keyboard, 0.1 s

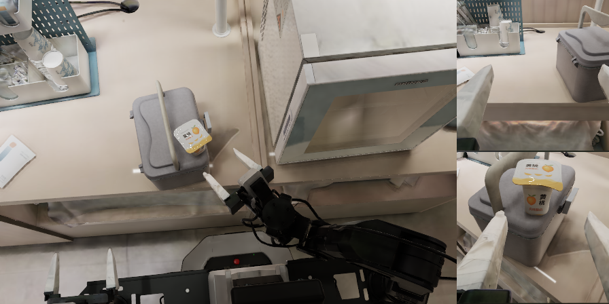R -12 802 245, -65 19 73, 75 0 67, 69. L -283 785 49, -8 -2 100, 100 1 9, 98. Camera 1018, 0 95 32, 100 0 0

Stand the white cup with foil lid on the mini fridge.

R> a8 f6 w6 x1
